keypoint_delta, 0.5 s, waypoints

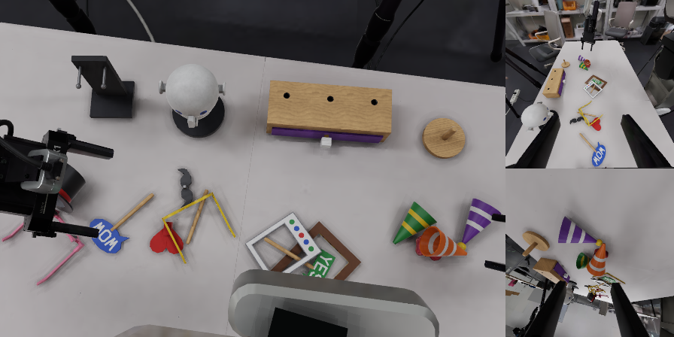R 385 811 84, -47 85 26, -17 20 -96, 62. L -198 629 128, 85 52 -9, -11 1 -99, 88. Camera 934, 0 97 24, 100 0 0

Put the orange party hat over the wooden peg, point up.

R497547507481507469472475477
